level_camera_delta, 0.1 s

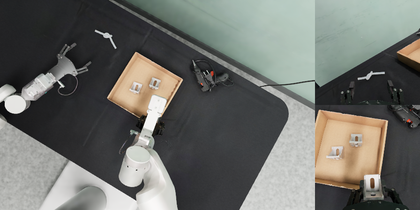R -12 798 12, 17 87 47, 94 0 -34, 35. L -267 808 232, 74 13 66, 59 35 -73, 70. Camera 889, 0 100 7, 100 0 0

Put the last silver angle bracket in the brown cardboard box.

R480503530500499500465
